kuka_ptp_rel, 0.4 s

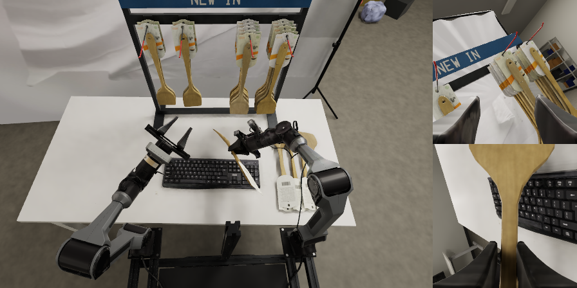R joints 4 102 -68 61 62 -5, 316 -45 193, 1 79 -61, -19 -60 -78, 15. L joints -15 62 -29 32 -59 6, 282 130 411, 67 -63 39, -38 -75 -54, 50. Camera -146 24 1016, 51 0 -86, 0 -100 0

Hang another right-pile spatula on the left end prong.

R: PTP_REL {A1 3.81, A2 1.58, A3 -2.52, A4 3.08, A5 1.20, A6 6.22}
R: GRIP(0.0)
L: PTP_REL {A1 4.42, A2 -7.96, A3 4.64, A4 11.51, A5 -2.36, A6 -6.96}
L: GRIP(50.2)
